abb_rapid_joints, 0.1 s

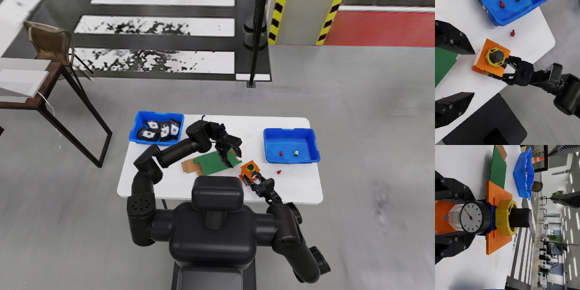R joints 23 -30 10 -100 -18 -9 19, 398 -170 71, 79 55 -26, 58 -82 0, 44. L joints -61 19 -63 -95 -3 30 -84, 396 -88 212, -26 -46 -85, -82 57 -5, 68. Camera -150 -28 1323, 50 3 -86, 5 -100 -1
T_ROB_R: MoveAbsJ [23.4,-30.4,9.6,-99.8,-17.5,-9.5,19.2], vmax, fine, tool0;
T_ROB_R: g_MoveTo 43.8;
T_ROB_L: MoveAbsJ [-60.6,19.0,-63.5,-94.5,-3.3,29.8,-84.4], vmax, fine, tool0;
T_ROB_L: g_MoveTo 68.0;

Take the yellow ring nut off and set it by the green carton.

T_ROB_R: g_MoveTo 0.0;
T_ROB_L: MoveAbsJ [-63.6,16.5,-66.3,-90.8,-1.7,28.2,-85.0], vmax, fine, tool0;
T_ROB_L: g_MoveTo 67.7;
